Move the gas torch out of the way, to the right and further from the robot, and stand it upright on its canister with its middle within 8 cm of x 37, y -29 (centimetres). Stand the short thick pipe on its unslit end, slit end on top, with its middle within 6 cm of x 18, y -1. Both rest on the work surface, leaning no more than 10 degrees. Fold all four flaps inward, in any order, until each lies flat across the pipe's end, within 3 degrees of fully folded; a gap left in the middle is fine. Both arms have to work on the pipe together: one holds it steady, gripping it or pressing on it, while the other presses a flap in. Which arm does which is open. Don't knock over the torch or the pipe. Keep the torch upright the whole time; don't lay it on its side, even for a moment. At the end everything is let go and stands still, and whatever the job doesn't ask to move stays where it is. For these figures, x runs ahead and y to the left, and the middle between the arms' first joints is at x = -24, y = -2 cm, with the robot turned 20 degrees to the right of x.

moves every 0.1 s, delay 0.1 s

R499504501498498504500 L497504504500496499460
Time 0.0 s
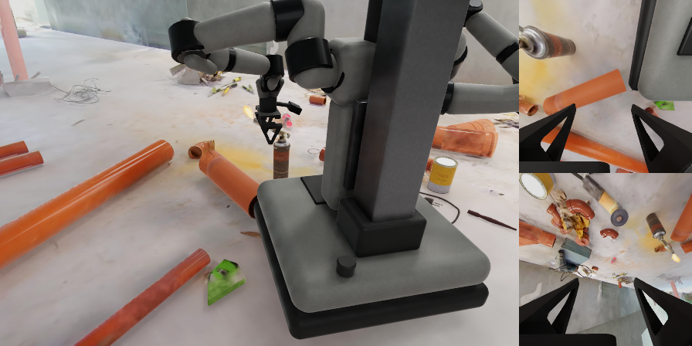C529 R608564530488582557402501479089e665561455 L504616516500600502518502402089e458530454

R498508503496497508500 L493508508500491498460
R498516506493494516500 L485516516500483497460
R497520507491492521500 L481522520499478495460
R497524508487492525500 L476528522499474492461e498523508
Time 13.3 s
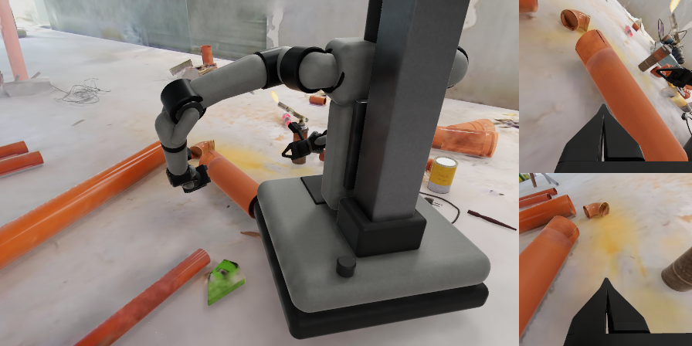C529 R518658567428553545563521575000e607606484 L449657520529547583588453496000e455559437

R451510477490492501500
R450511476490491501500 L502506507
R451511478490491501500 L505514513
R453510481491492500500 L509520520
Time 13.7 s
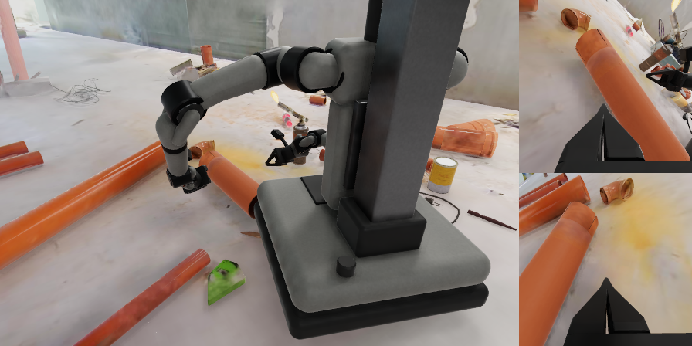C529 R501664558424559529555533577000e595604488 L449659521529547583588453496000e456561437

R455508483491493500500 L509522523
R463505487493494501500 L507519522500500500500
R471502491495496501500 L506516519
R485499499 L503508511
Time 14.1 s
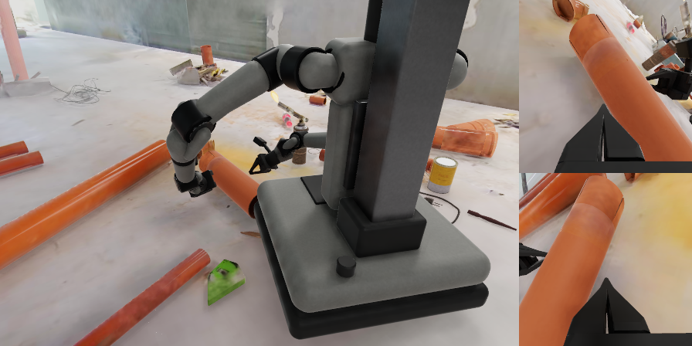C529 R486669550423562514547543577000e582598493 L452667528530547583588452496000e459571440

R493498501 L501501506
R498498502 L499499502
R500499502 L498499501
R500499502
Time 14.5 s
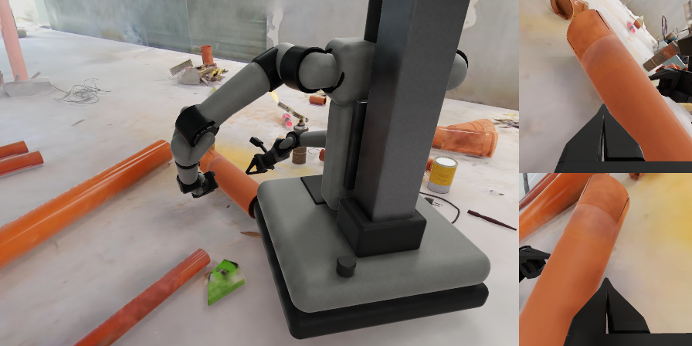C529 R483669550422562512547544577000e579596494 L453668530530547583588452496000e461574441

hold
hold
hold
hold
hold
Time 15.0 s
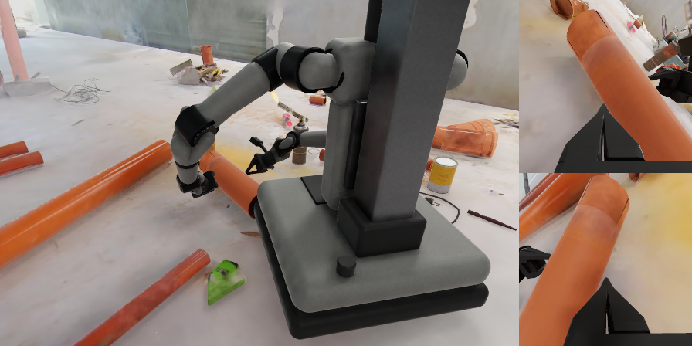C529 R483669550422561513547543577000e578596494 L453668530530547583588452496000e461574441

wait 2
R496503499501498503500 L502502503
R492505498503496506500 L505504506
R489506495503495507500 L507505510
R486504494503494509500 L510507511
R486501496502496506500 L508506510
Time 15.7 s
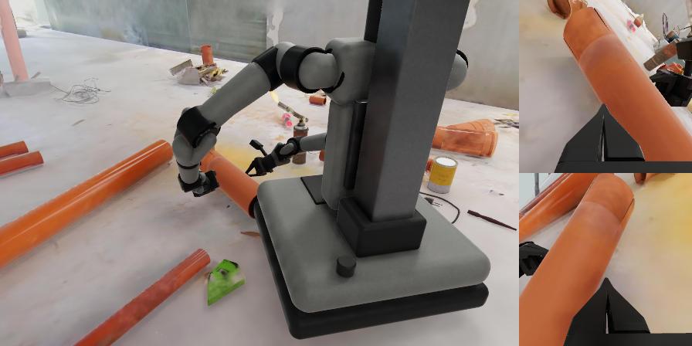C529 R481672550417555511540543581000e576595496 L455669532530547583588453495000e461576442

R487499496 L506504508
R487495495 L507502506
R489493494 L509501505
R490495491 L513500504
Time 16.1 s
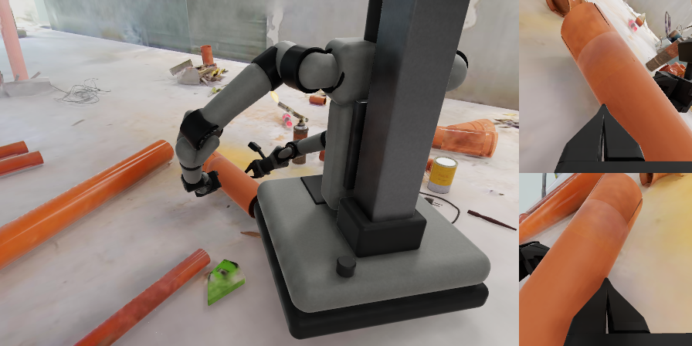C529 R479673549416553511537543582000e572592497 L455671534529548583589454496000e463577443

R489495490 L517497506
R486489491 L517491508502501498500
R483482492499498503500 L517485511503502497500
R482470492500497506500 L518475513505505497500
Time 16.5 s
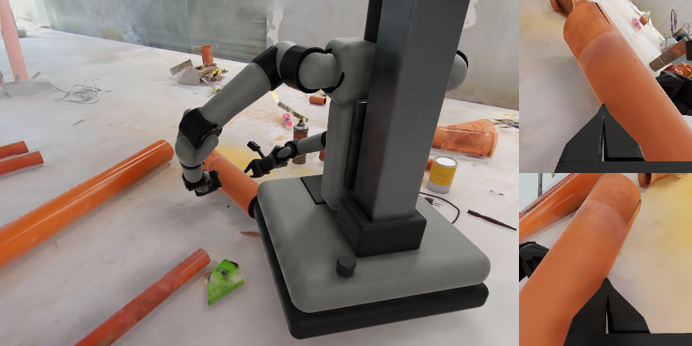C529 R478672549417554513539542582000e574593496 L455670534526550583590456499000e462576443

R483462493501496508500 L521467515507506497500
R488449492503494511500 L524454515510510497500
R492440491503493513500 L527445513513513496500
R495437490504493514500 L529441512514515496500
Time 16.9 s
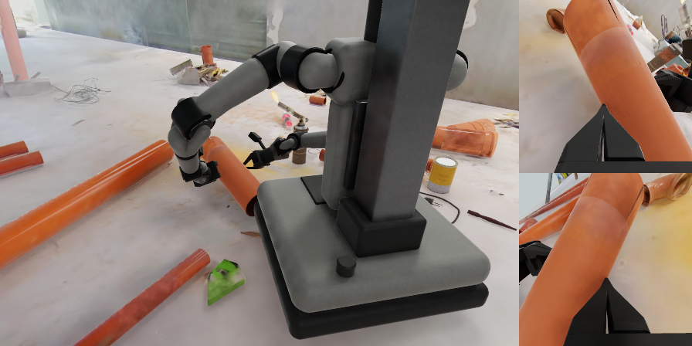C529 R479660551413548513535541584000e582597494 L455658536529546584590457492000e458568441

R497439488504492514500e525512490 L529443510514515497500
R504443485504491513500e527511490 L536447508512514497500
R510445483503491513500 L541450507511514497500
R517449485503492512500 L550452507512514496500
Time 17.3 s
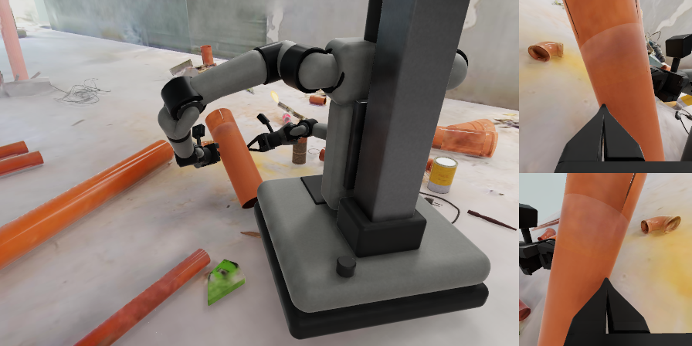C529 R485640553407536511526538589000e594601491 L460639539541535584588461473000e455557440

R520452484503491511500 L553454505512513497500
R521463483504492510500 L554464504511512498500
R517471481504492509500 L548473505510509499500
R505480479501493508500 L535482505508506498500
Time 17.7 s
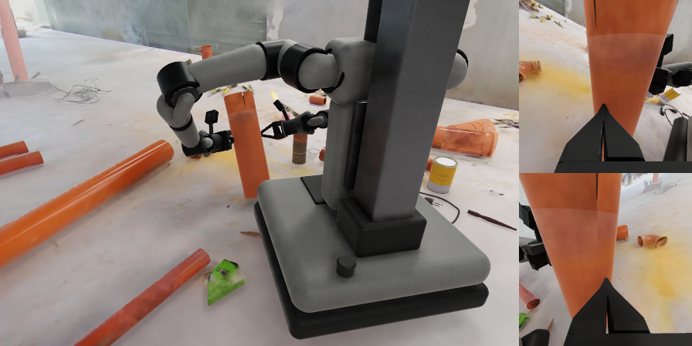C529 R498628554404527510519533592000e608602490 L474627539551527582584465459000e454550440

R501483479502493508500 L532484505508505498500
R501483480503493508500 L532485505509504499500
R503484482503494507500 L535485505509504498500
R500486482502494506500 L533486504508505497500
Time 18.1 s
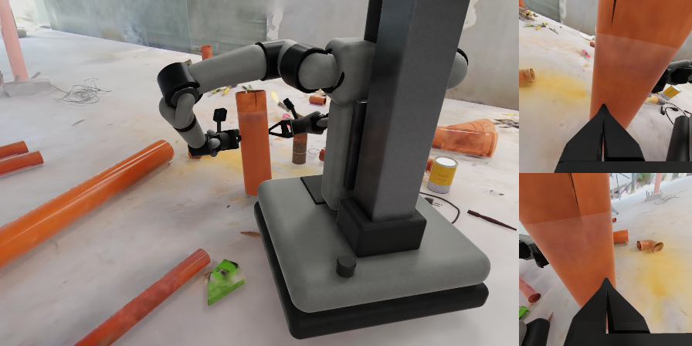C529 R504625554403523510516529594000e615602488 L480625540552524582584471455000e454550439

R495486481501494506500 L526487504507504497500
R493486481500494506500 L524486505507503497500
R493486481500494506500 L524486505507503497500
R493486481500494506500 L524487504506504497500
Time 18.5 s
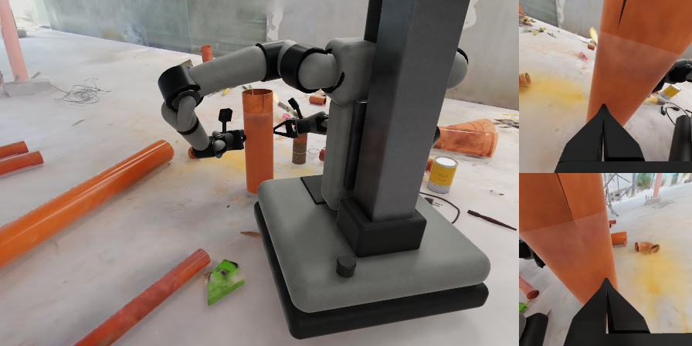C529 R508625554403521510515526595000e618602486 L484625540553522582584474453000e454552439

R492487481500494506500 L524487504506504497500
R492487481500494506500 L523486504506503497500
R492486482501494506500 L524486504506503496500
R491486481500495506500 L523486504506503496500
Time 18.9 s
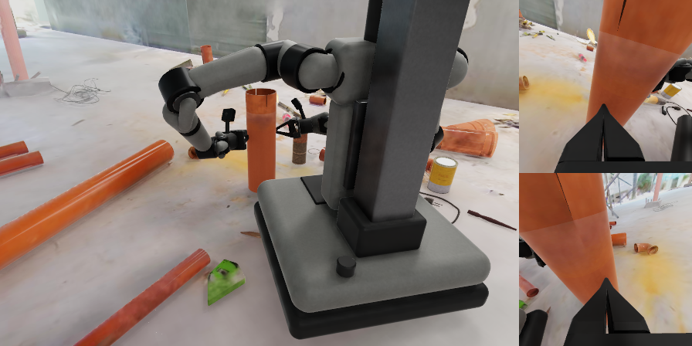C529 R510625554402520510515524596000e620602486 L487624540553521582584476452000e454553439

R489487481499495506500 L521487504506503496500
R487487481499494505500 L519487504505503496500
R486487481499494505500 L518487504505504496500
R485487481499494505500 L518487504505504496500
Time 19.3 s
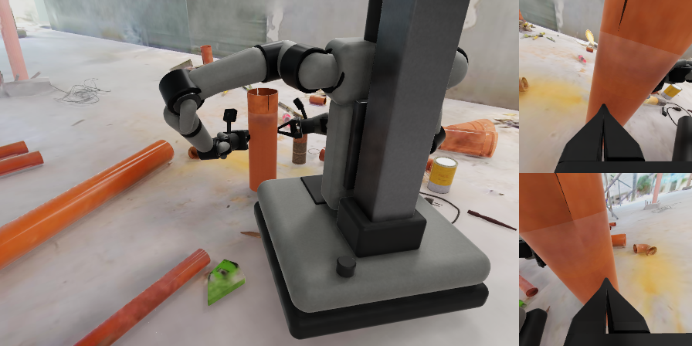C529 R512624554402519511515523596000e621602485 L488624540553520582584476451000e454554439

R485487482499494505500 L518487504505504496500
R485487481499494505500 L517487504504504496500
R485487481499494505500 L517487504504504497500
R485487481499494505500 L517487503504504497500
R485488481499494505500 L517488503504504496500
R485490481499494505500 L517490504505504496500
R485492481499494505500 L517492504505504497500
R485494481499494505500 L517493503504504497500
R485494481499494505500 L517493503504504497500
R484494482498495504500 L516493504504503496500
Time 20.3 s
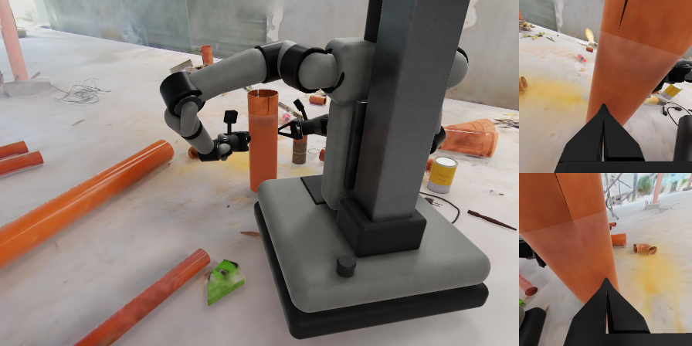C529 R512626554402518510514522596000e621602485 L488626540553520582584476451000e455556439

R484495481498495504500 L516495504504503496500
R484495481498495505500 L516494504504504497500
R484495481499495505500 L516494503505504497500
R485498479499494505500 L517497500504504497500
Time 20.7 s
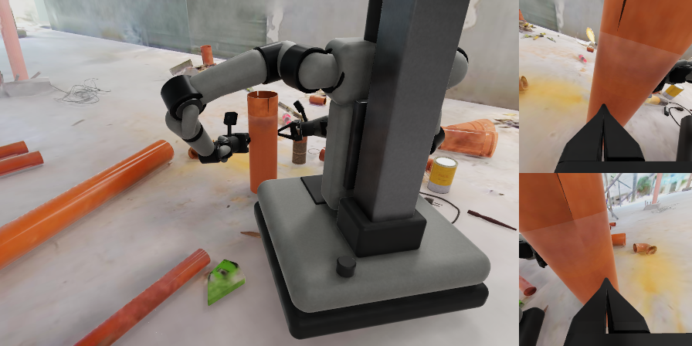C529 R512627554402518511515522596000e620602485 L488627540553519583584477451000e455557439

R486499476499494504500 L518498498504504497500
R486500475498494504500 L519498497504504497500
R489500480498494503500 L513498496503504496500
R493500485497494503500 L507497497502504496500
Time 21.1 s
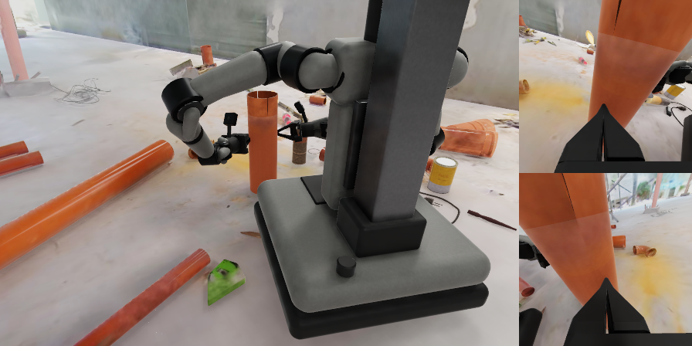C529 R512627554402516511514521597000e620603484 L488627540553517583584479450000e455559439

R497500491497495502500 L501497497501504497500
R501499498498496502500 L495497497501502498500
R509499504498497501500 L488497493
R516500508 L482497490
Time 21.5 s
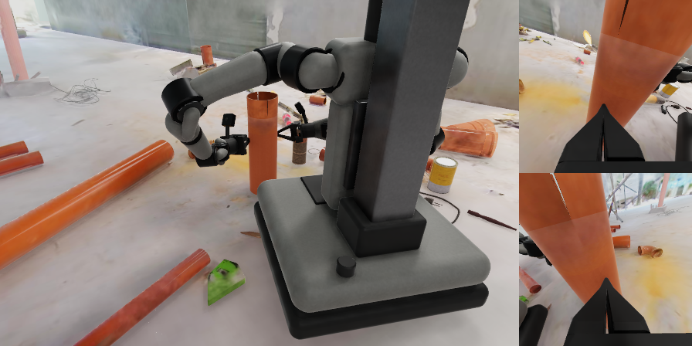C529 R512627552401514505508523597000e620602484 L487627539556515581582477447000e455558439

R515499506501499500540 L485499488500501501500
R509500499503497500540 L493497489500502502500
R504498488508491500540 L503488485499504506500
R505498484513487499540 L510480480498506511500
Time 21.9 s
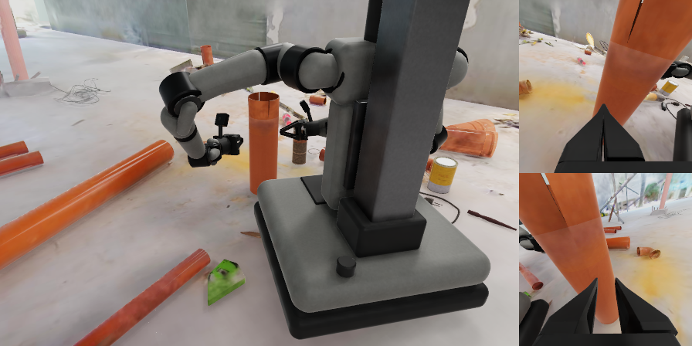C529 R516626554401512502505519598034e622601485 L482625535557517580582480446000e454553438

R506499484513487499540 L510474478496506515500
R503498484511489499536 L506469480496506517500
R501501487506493499520 L504479485497505512500
R495502490502496500508 L502481487496504511500
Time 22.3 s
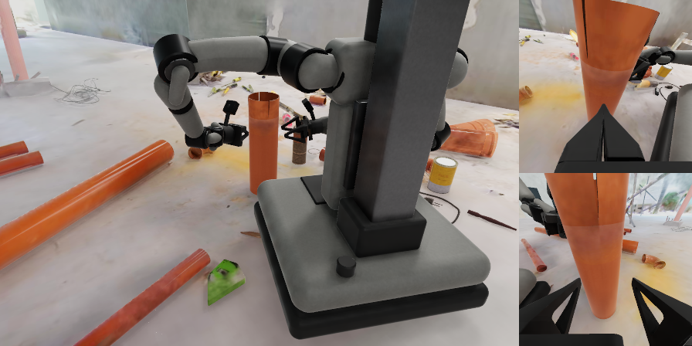C529 R519624550401514491491502600085e624599487 L487615528560531574579493439000e454534438

R491501492 L504480487494503511500
R492501493 L504481491497503509500
R490500494 L500482500497501507500
R489501496 L503487502494500506500
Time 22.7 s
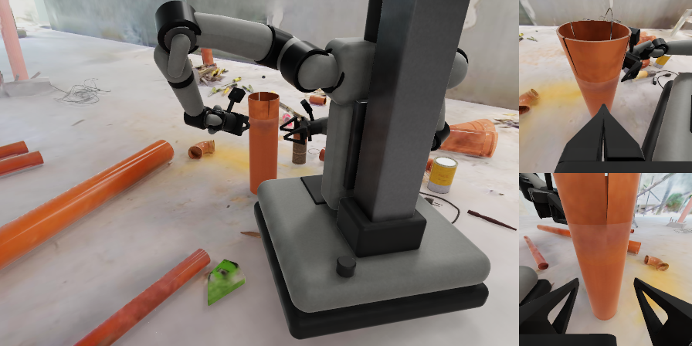C529 R517624549402514489489501599089e624599487 L488608524558543569576500435000e457520437

R488501495 L505482504495500505500
R491500496 L500487504497499504500
R495501497 L501491504497499502500
R496502497 L503493504497499501500
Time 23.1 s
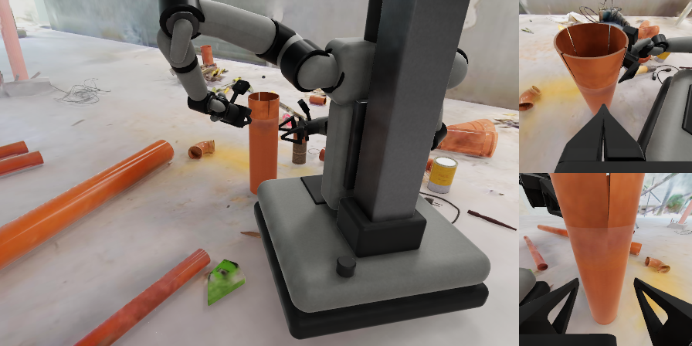C529 R515624548402513488488500599089e622600487 L489604524555552565576500435000e459513436

R497502496 L504492504498500501500e502498493
R497501496 L504494503498500501500e501500492
R497501496 L505494504499500501500
R498501498 L506494503499501500500
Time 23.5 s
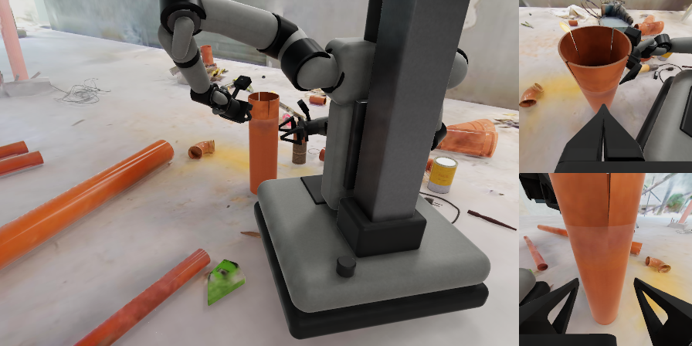C529 R514625548402514488488501599089e622600487 L489601526552556564577501437000e460511434

L505495502498501500500
L504496502
L504497501
L504499499
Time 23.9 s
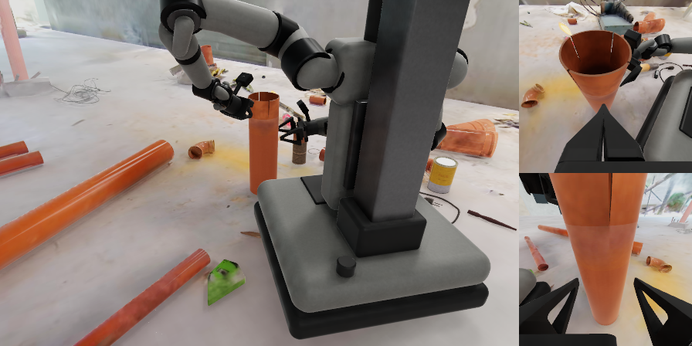C529 R514625548402514488488501599089e622600487 L490600527552557563577501436000e461511434

L504500499
L504500499
L503500499
L502500499
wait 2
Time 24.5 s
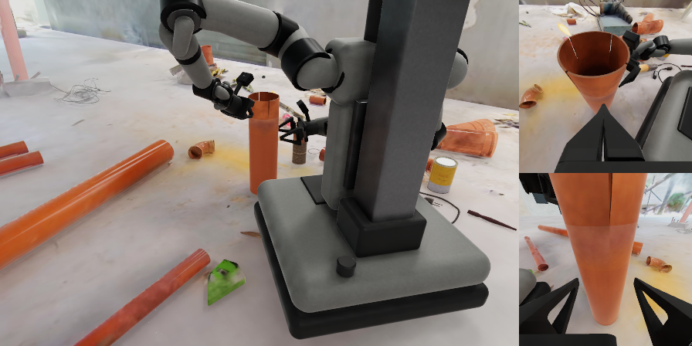C529 R514625547402514488488501599089e622600487 L491599527553557563577500436000e461511434

R496499498 L501500501
R491498497 L502500502
R487498495501501499500 L502500503499501500500
R486497496 L503499504
R488497496 L502498505
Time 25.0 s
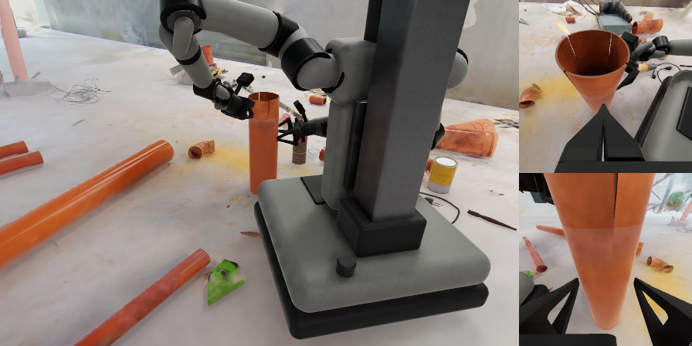C529 R510625546402514489489502599089e621600487 L491600527553558562576499435000e461511434

R490497497501501500500 L502499505500501500500
R495499499 L505496512
R498499499 L509495518
L510495520e493518503
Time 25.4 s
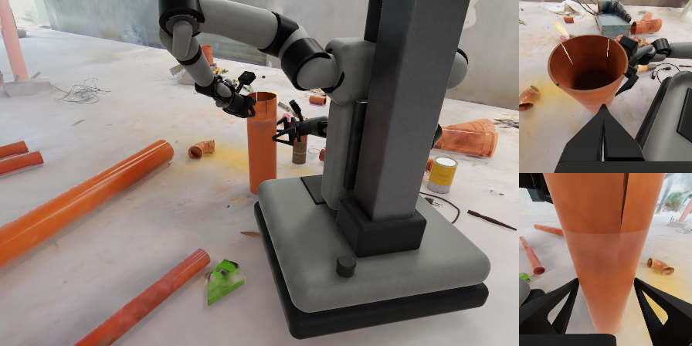C529 R507624545402515490490501600089e619601487 L493599530554558561575499434000e459513435

L510497520
L510500521
L508504521
L507510515
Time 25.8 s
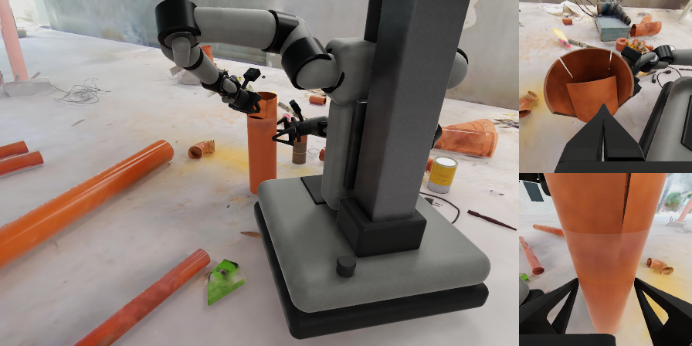C529 R507624545402515491491501600090e619601487 L497598537555558560575498434000e457520437

L505514512
L501516507
L498516503
L496516499
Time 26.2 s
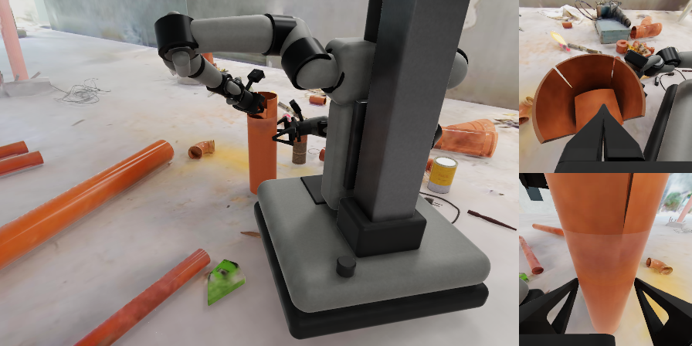C529 R507624546402515491491500600090e619601487 L500600542556556561574499433000e455526440

R499499498 L494518497498498501500
R498499497 L494518496497498502500
R498498497 L493518495497498502500
R498499496 L491508493496498502500
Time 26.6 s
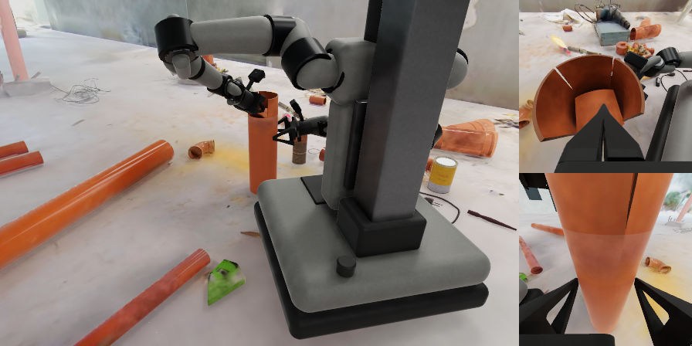C529 R508624546402516492492500600091e619601487 L501600543556555562573501432000e455527440

R498499496 L490497491496498501500
R498499496 L480494483496505502500
L472490479498513502500
R501499502 L474492485500511503500
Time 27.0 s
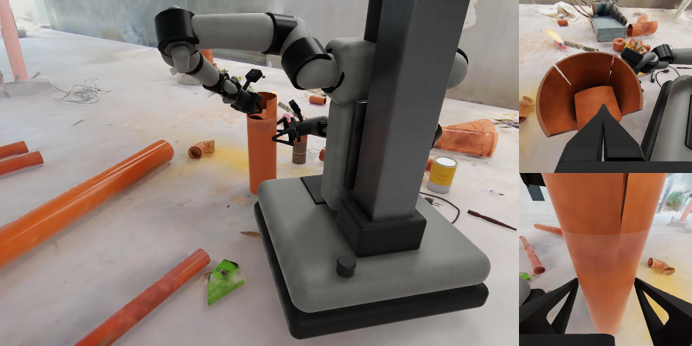C529 R507624545402515490490501599090e619601487 L497599538560558556570497428000e456523438

R501499502 L470497492500512503500
R501499502 L469498496500517502500
L465501505500518503500
L475504510499519502500
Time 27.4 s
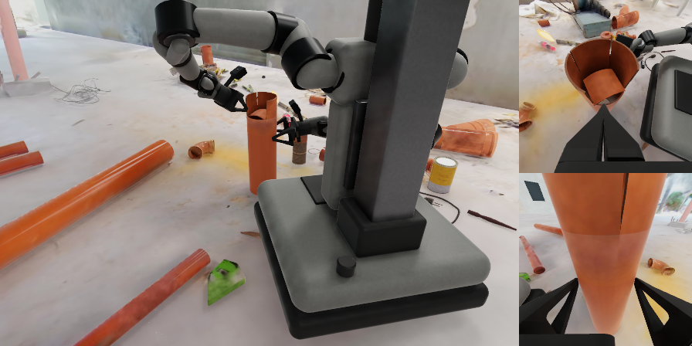C529 R507624545402515490490501599090e619601487 L484597534567561542554499416000e456521438

L488503522500520501500
L494504529500520501500
L505505530500518501500e501542537
L510507527500517500500e506535539
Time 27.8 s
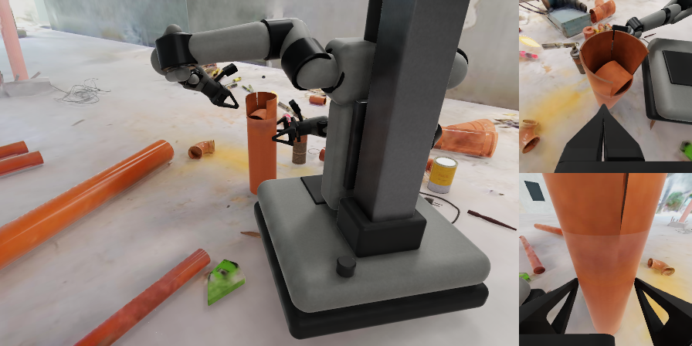C529 R507624545402515490490500599090e619601487 L478598542574564522529499404000e454535447

L519500527501517501500
L524493530503516501500
L525495513502509501500
L522496499
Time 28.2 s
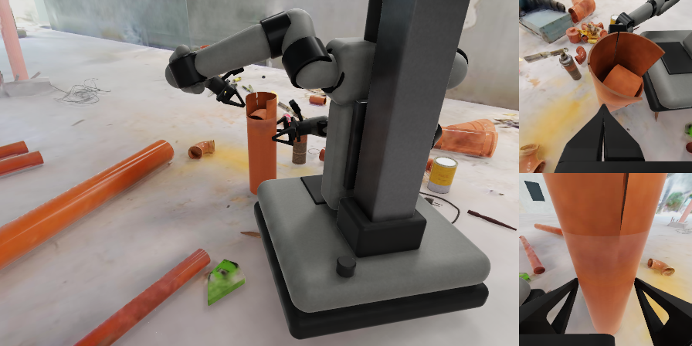C529 R507624545402515490490500599090e619601487 L485599551576565505507499400000e456546459

L516498491
L516501490
L517505491
L515508492
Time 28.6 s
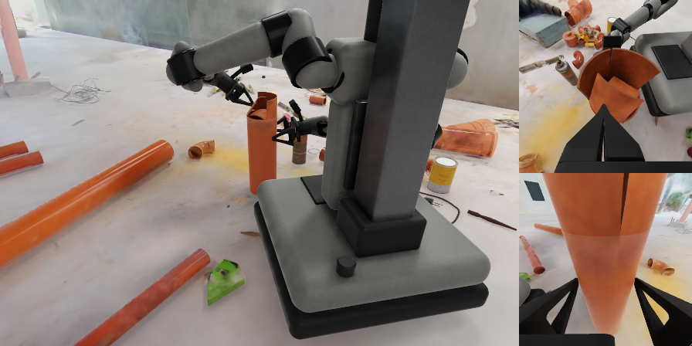C529 R507624545402515490490500599090e619601487 L492598549576565505506500400000e456544457

L513512493
L512516493
L507519495
L502519497
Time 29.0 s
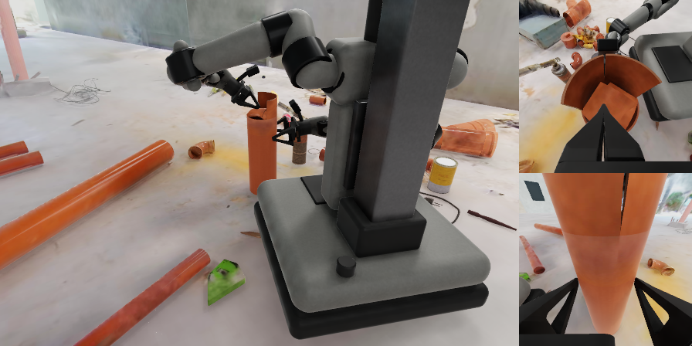C529 R507624545402515490490500599091e619601487 L497600547576565505506500400000e455543456

L499516499
L500517498
L499517497
L499517496
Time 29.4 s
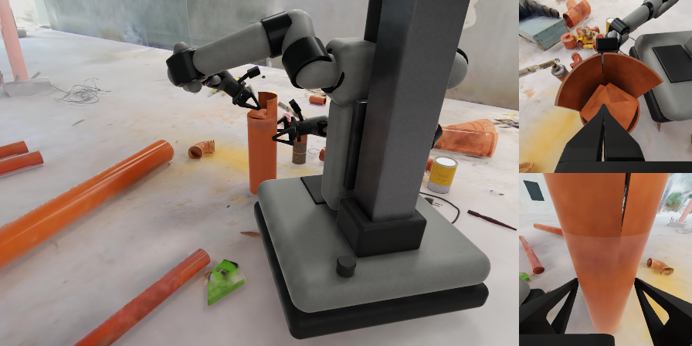C529 R507624545402515490490500600091e619601487 L497601547576564505506502400000e455544456

L497507496
L496497496
R507499502 L485494490498499500540
R514497503 L474492486499499500540
R520494503 L469496483500497498540
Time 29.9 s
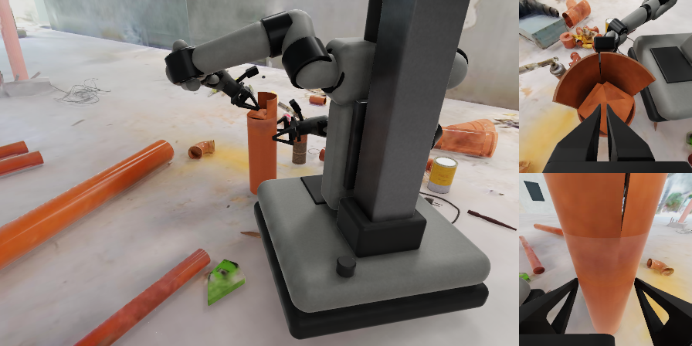C529 R508623545402515490490500599090e620600487 L495599544577564504506499400019e455542454

R524496504 L470501483501493496540
R521495498499501498460 L474509480501489493540
R517494492499501498460 L475511481501486490534
R515489487499505494460 L480515482501485488518
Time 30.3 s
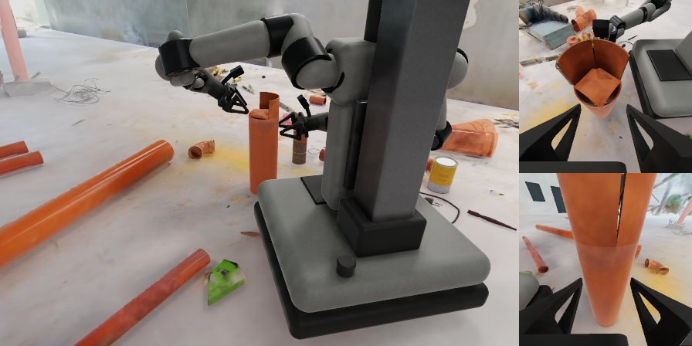C529 R514618545402514490490500599067e627598486 L485598538581557513515500401078e454537448

R517487484499508491460 L483516485502484488507
R518482479500510488460e532487487 L490517492504487487500
R518483477499511486473e529485490 L494518497505489487500
R516484480498511486493 L502525503506490486500
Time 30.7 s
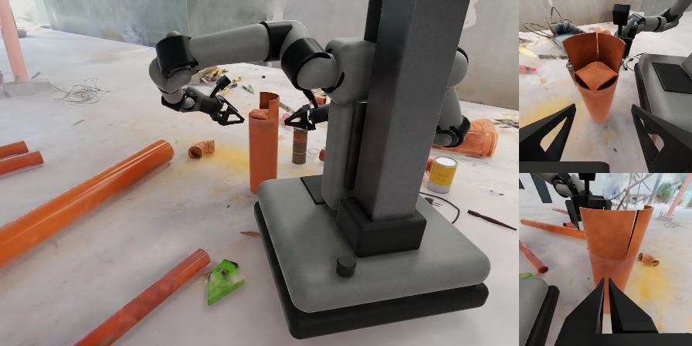C529 R520610539403526502502500600003e636594483 L480603533586541530533500406089e454538444

R514486484498510487500 L508532504506490484500
R506488490499507489500 L511534505505492485500
R501491495499504492500e504484517 L510530505504493488500
R500495500499502494500e503482519 L508520506504495492500
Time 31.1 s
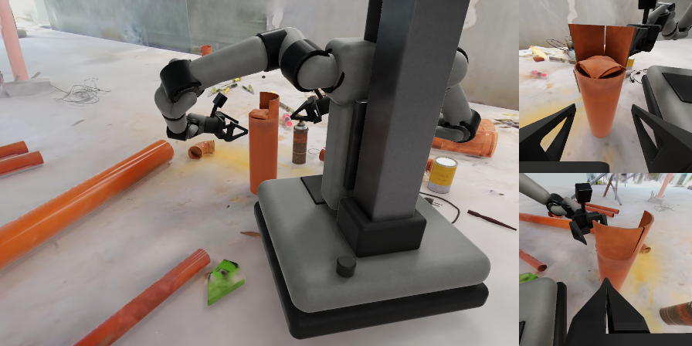C529 R524604534409540513514500599000e642590483 L483614534588522541543498410089e454551445

R497495502500502495500 L506513507503497496500
R495498503499503494500 L505510508503498498500
R492497499498502496500e493492516 L505509507
R493498500499501497500e497488516 L505509504
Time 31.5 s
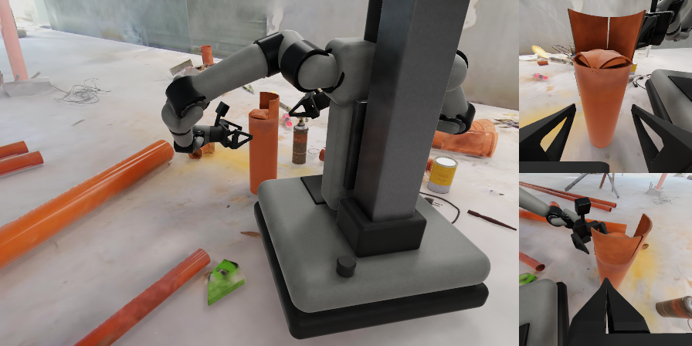C529 R522601534413547515518501598000e640587489 L486619536589515544545498411089e456559446

R496498504 L504508503
R498500503500501498500 L502506504
R496500500 L502505504
R496501499499501497500e498489512 L502505504
